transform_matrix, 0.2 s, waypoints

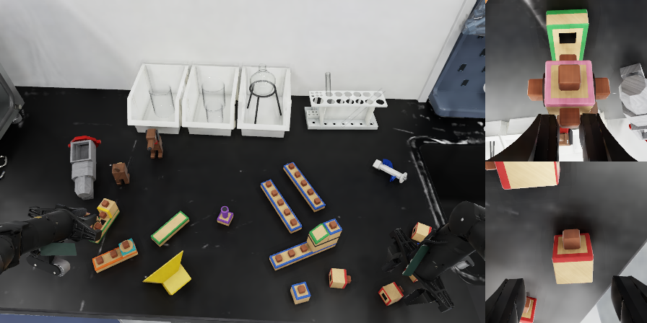R 289 -282 62, -9 27 -96, -92 -39 -3, 55. L 395 394 90, 69 -18 -70, 30 95 5, 13. Camera -1 24 766, 65 3 -76, 5 -100 0
right matrix: 0.385 -0.919 -0.086 0.289 -0.880 -0.394 0.267 -0.282 -0.279 -0.027 -0.960 0.062; gripper: 0.055
left matrix: -0.656 0.297 0.693 0.395 0.242 0.954 -0.179 0.394 -0.715 0.050 -0.698 0.090; gripper: 0.013

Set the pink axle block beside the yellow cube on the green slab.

right matrix: 0.386 -0.918 -0.087 0.289 -0.876 -0.395 0.276 -0.281 -0.288 -0.030 -0.957 0.062; gripper: 0.056
left matrix: -0.680 0.287 0.675 0.393 0.224 0.957 -0.182 0.396 -0.698 0.028 -0.715 0.076; gripper: 0.000
